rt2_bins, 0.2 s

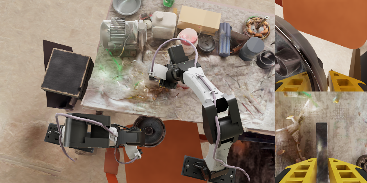R 327 -25 30, -2 39 -92, 100 3 -1, 13. L 77 32 -79, 21 -34 -92, -48 78 -40, 18. Camera -1 5 1114, 23 5 -97, 23 -97 0

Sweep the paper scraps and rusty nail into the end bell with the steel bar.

0 128 128 128 128 128 128 255 128 128 128 128 128 128 255
